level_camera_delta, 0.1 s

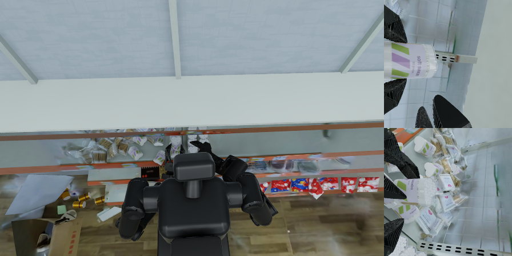R -41 1140 534, -72 35 60, 66 9 74, 81. L -88 1175 569, 16 -41 90, 98 -6 -21, 56. Camera 1289, 0 87 50, 100 0 0

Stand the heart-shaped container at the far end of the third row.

R500500500500500500499 L505499501504502501487
